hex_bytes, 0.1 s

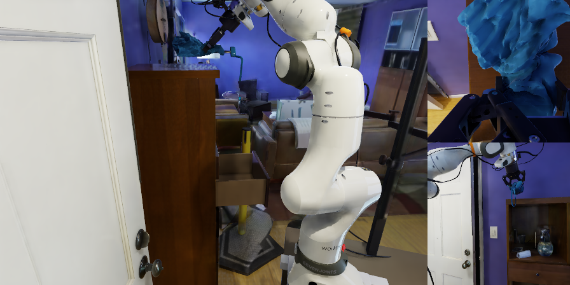R -32 21 1118, -68 72 12, 4 -13 99, 55. Camera 102, 0 37 93, 100 0 0

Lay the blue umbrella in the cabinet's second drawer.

7FB8018027F97FA809D4F
